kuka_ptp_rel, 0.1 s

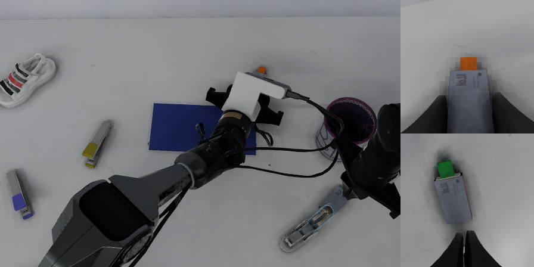R joints 8 94 -60 5 63 61, 275 -239 87, -5 7 -100, -84 -55 0, 0. L joints -45 144 -101 -60 -22 45, 514 -100 12, 83 -34 -44, -38 -93 0, 30. Camera 1 8 868, 44 0 -90, -1 -100 0

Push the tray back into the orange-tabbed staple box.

L: PTP_REL {A1 0.03, A2 0.07, A3 -0.12, A4 -0.05, A5 0.03, A6 0.06}
L: GRIP(24.1)
